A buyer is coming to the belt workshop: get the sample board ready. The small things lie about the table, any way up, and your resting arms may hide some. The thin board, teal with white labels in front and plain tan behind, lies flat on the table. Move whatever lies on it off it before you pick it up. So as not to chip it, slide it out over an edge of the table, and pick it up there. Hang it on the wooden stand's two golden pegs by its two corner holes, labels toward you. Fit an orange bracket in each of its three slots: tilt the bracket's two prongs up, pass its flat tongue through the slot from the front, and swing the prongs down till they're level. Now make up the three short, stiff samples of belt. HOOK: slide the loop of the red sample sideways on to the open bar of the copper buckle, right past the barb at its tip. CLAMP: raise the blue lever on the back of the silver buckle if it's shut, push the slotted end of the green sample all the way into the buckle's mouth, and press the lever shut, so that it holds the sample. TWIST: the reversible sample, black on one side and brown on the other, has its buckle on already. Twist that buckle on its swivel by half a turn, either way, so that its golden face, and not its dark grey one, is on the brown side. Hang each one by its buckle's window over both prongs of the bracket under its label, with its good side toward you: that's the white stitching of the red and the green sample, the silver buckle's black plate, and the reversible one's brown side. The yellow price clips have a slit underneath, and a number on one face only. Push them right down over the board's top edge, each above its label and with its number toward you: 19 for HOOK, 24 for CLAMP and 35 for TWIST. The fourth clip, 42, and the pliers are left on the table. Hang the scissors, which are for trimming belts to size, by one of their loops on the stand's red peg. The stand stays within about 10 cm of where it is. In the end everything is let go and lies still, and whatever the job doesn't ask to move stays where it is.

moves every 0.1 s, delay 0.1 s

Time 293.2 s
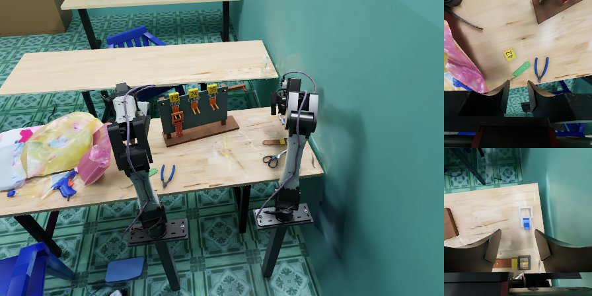C546 R577725527499564577600499502080 L421708456501594534600502491042

R517508531
R512508522
R506507509
R502506503497499501500
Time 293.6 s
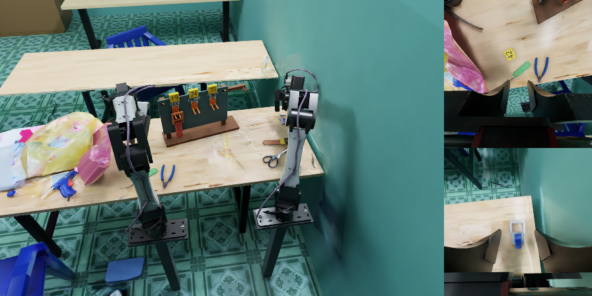C546 R583729538499562578600497503080 L421708456501594534600502491042

R501503499497499501500
hold
hold
hold
R500507499496498502500
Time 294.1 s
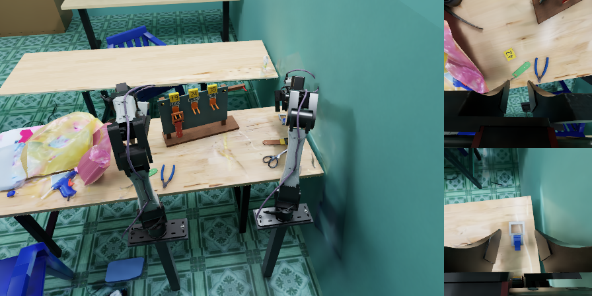C546 R583730538499562578600497504080 L421708456501594534600502491042

R500513498495498502500
R500523496494498502500
R499530494493498502500
R499529494493499502500
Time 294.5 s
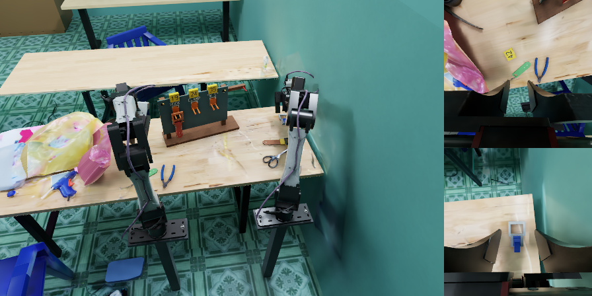C546 R583734538497565576600498505080 L421708456501594534600502491042

R499526494493499502500
R499517496495499501500
R499510497497499501500
R500504499
